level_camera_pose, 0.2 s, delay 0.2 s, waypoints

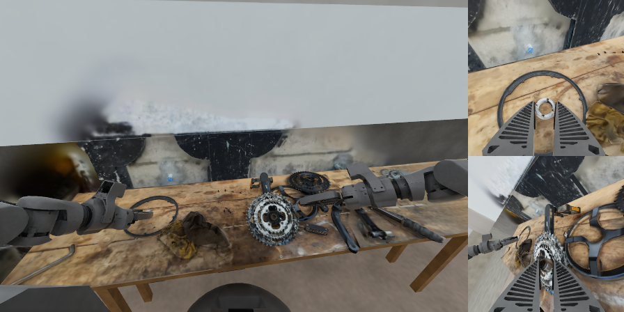R 240 456 473, -86 45 26, 51 74 44, 24. L -328 527 490, 19 70 69, 97 -1 -26, 38. Base. Camera 571, 0 50 86, 100 0 0
R560614368414545526551574544024 L418632373519570569597499474038 B500500500

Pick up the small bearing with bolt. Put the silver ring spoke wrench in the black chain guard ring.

R555613369412541524547579539017 L420634375521571567595499470032
